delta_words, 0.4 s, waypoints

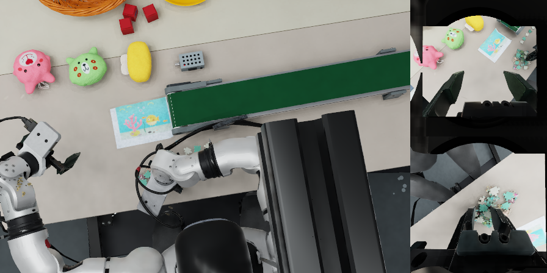R -93 1213 82, -6 99 -10, -90 -1 43, 28. L -306 1085 157, 41 77 49, 77 -1 -64, 76. Camera 1240, 0 99 16, 100 0 0

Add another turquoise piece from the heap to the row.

R down 2 tipaway 0 open 1 L right 0 tipaway 0 close 1
